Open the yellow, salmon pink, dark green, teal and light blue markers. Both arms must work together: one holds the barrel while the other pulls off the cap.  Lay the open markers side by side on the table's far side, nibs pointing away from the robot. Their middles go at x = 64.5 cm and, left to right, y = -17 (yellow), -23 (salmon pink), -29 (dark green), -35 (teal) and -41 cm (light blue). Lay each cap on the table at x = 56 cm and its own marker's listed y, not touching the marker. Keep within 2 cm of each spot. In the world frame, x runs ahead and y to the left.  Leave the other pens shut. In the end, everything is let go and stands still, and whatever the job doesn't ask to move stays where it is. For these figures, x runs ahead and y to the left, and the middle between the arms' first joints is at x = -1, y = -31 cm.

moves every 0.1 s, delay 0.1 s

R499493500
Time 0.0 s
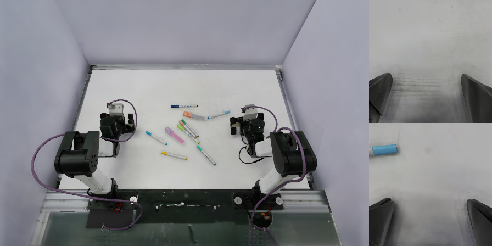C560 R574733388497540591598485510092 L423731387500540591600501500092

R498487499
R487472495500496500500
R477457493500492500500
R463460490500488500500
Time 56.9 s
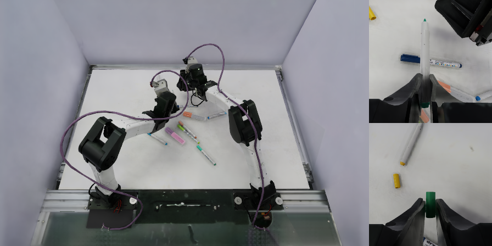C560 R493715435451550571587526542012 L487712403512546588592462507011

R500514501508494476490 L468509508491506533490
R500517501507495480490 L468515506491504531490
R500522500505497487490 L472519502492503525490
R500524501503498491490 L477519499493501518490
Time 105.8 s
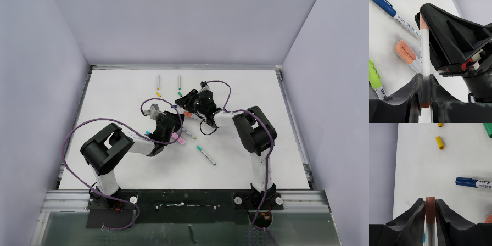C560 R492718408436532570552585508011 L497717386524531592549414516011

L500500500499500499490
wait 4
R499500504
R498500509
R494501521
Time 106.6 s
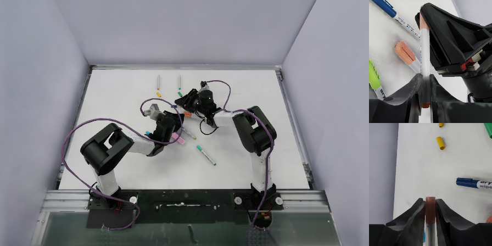C560 R492717408435532569552585509011 L496717387523530592548414516011

R493501532 L501501498
R493502544 L503502496
R498504552501506498490 L507503492499504501490
R507506548502510497490 L515504487499507501490
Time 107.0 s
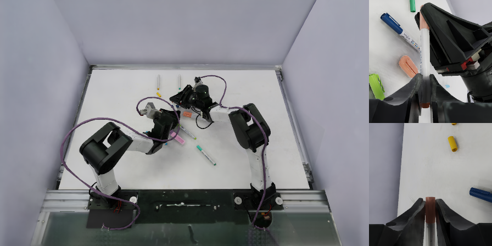C560 R485717413428531563548587512011 L491716390516530594546413519011

R513506546502511497490 L519504485499509501490
R506505530500506497490 L507504492499505501490
R498503520502502494490 L497503499
R496504512503499491490 L494503501500500503490
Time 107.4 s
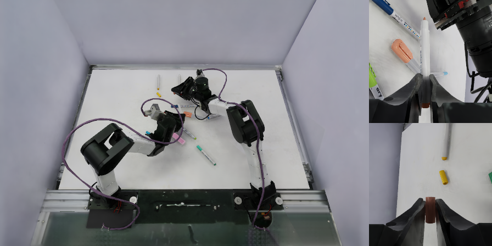C560 R487717428434530569550586510011 L498716386525530592547413516011

R498507505505497485490 L488502505499501507490
R496507503508495480490 L482502509499501512490
R495507502510494476490 L474500516498503519490
R493509500511492473490 L470495520498505524490
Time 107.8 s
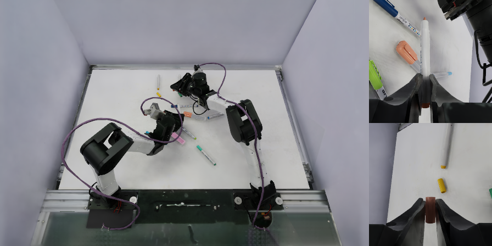C560 R486716432436533569558580516011 L496718387524533591551416517011

R491511498511491471490 L468491521498507527490
R491513497511491470490 L466491520498508530490
R492515497511491470490 L466496517497509532490
R494516497511491470490 L465500516496509533490
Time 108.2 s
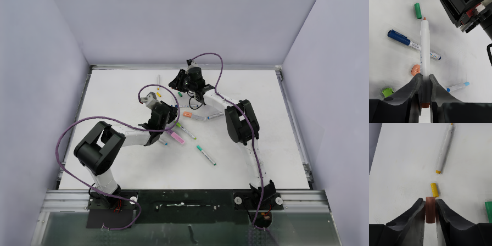C560 R483714433438539568572563530011 L487715396519539590568429516011

R495515498511491470490 L464500516495509533490
R495514498512491469490 L464499517495509533490
R495513498512492469490 L464498517495509532490
R495512498512491469490 L463500517495508533490
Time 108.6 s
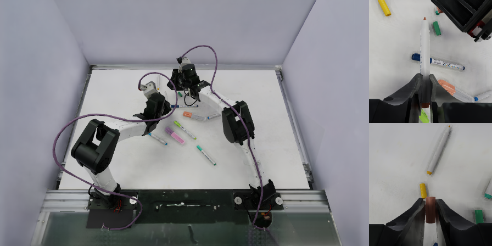C560 R481715435442545568581540543011 L478714403514546588586451512011

R496512498511492470490 L462505516494508533490
R497512498511492471490 L462509516493508534490
R500517497508494474490 L463513515493507532490
R501520496506495478490 L466513513493507530490
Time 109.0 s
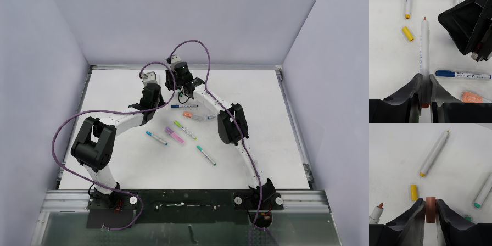C560 R478715436448550569584514553011 L469711409507550586597475507011

R502526496504497484490 L473515508494505523490
R502528496502498489490 L479515505496503517490
R501524496501499493490 L484514502497502512490
R500525496501500495490 L487513501498500508490
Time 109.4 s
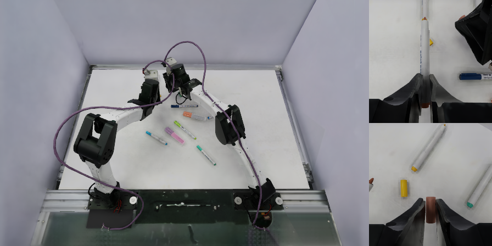C560 R478719436452553569583502556011 L464713412502554584600494502011

R499525496501500496490 L488512501499499506490
R498524497501500497490 L489512501499498504490
R497520497 L489513501499498504490
R497517498 L489512501500498503490
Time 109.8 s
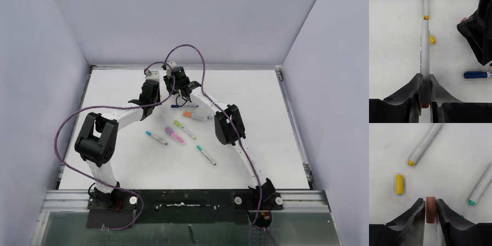C560 R479724435453555569583501556011 L464715412502555583600497500011

R497518497 L489512501500498503490
R498519497 L489511501500498503490
R498518496 L489512500500498503490
R498516496500500497490 L489512499499498503490
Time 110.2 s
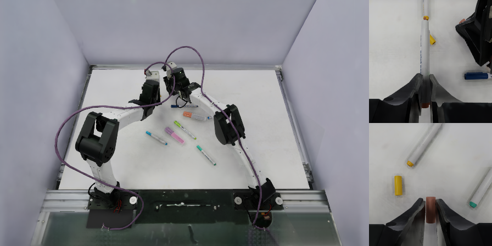C560 R479725436452554569583501556011 L464716413502555584600497500011

R498514496500500497490 L489511499499498503490
R498511496 L489511498499498503490
R498509496 L489511498499498503490
R498508496 L489512498499498503490
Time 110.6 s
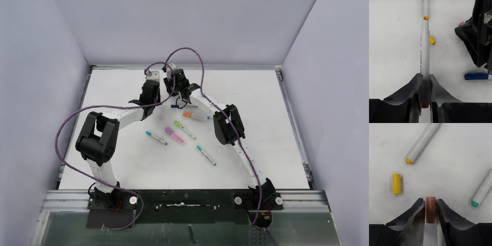C560 R479727436453555569583501556011 L464716413502555584600497500011

R498508496 L489511498499498503490
R498508496 L489511498499498503490
R498508496 L489511498499498503490
R498508496 L489511498499498503490
R498508496 L489511498499498503490
R498506497 L490511498499498503490
R498503499 L492507499500498503490
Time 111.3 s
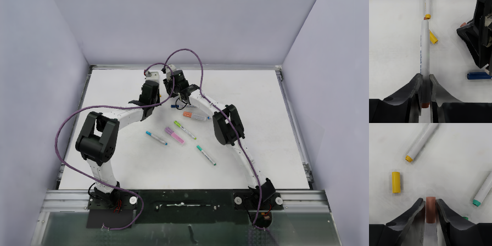C560 R479729435453555569583499556011 L463717412501555583600498500011

R500500501 L496503500
L498499501
L499499501
hold
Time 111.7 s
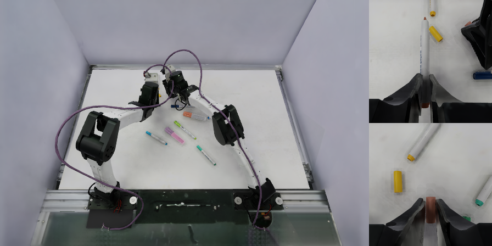C560 R478729434454555569582498557011 L461719412499556583600499501011

hold
hold
R501503501
R500505502
R500510502
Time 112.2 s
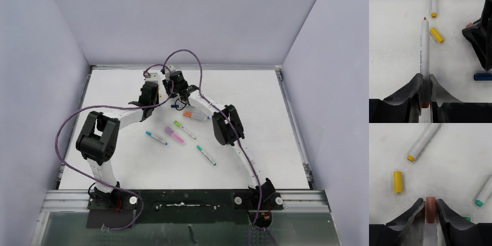C560 R478729435453555569582498557011 L461719413498555583600500502011

R499514503
R499513503
R499511503
R499506503
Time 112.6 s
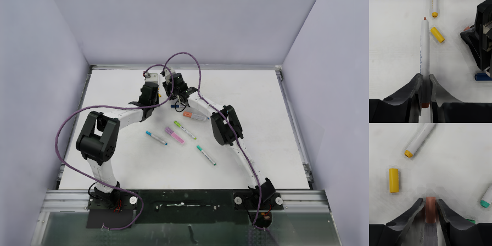C560 R478734435454556569582498557011 L461719412498555583600500502011

R499503503
R500503502
R501505501
R501505500500500500529
